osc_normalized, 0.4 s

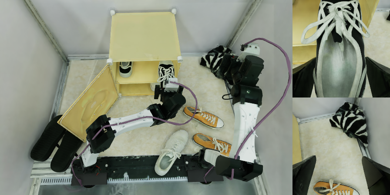R 359 -398 374, 90 -24 -37, -26 -96 -1, 85. L 348 -120 226, 98 -7 -18, -7 -100 1, 81. Camera -113 4 996, 47 -1 -88, -3 -100 0

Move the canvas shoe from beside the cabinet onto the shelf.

[0.000, 0.000, 0.000, 0.000, 0.000, 0.000, -1.00, 0.258, -0.031, -0.086, 0.002, 0.031, 0.063, 0.08]
